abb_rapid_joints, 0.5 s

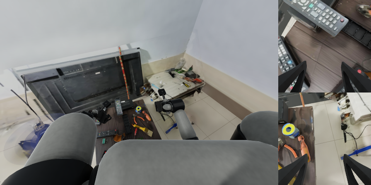R joints 17 9 -15 -126 -3 69 -1, 502 -97 174, 60 14 -79, 24 -97 0, 61. L joints 21 41 7 -114 -4 37 -47, 455 294 97, 43 -33 -84, -62 -78 -1, 61. Torso joints 360. Base. Camera 63 59 755, 70 0 -71, 0 -100 1
T_ROB_R: MoveAbsJ [17.3,8.6,-15.4,-126.3,-3.4,69.2,-1.5], vmax, fine, tool0;
T_ROB_R: g_MoveTo 60.5;
T_ROB_L: MoveAbsJ [20.7,41.0,7.3,-114.0,-4.5,37.2,-46.8], vmax, fine, tool0;
T_ROB_L: g_MoveTo 60.8;
Set_torso [360.0];
Set_base [0.0,0.0,0.0];

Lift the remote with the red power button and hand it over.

T_ROB_R: g_MoveTo 61.1;
T_ROB_L: MoveAbsJ [25.2,51.9,10.9,-108.2,-3.5,12.5,-58.1], vmax, fine, tool0;
T_ROB_L: g_MoveTo 62.0;
